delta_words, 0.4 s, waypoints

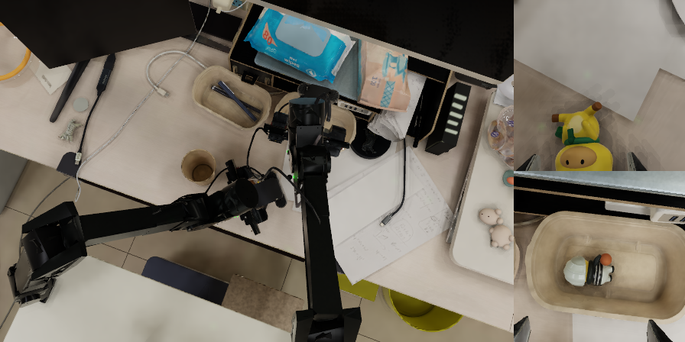R 108 905 305, 13 83 54, 97 1 -25, 72. L 13 1025 197, 53 75 39, 35 23 -91, 55. Camera 1044, 0 97 23, 100 0 0

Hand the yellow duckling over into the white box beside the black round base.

R left 2 up 1 near 3 cw 1 tipleft 3 open 5 L right 0 close 40
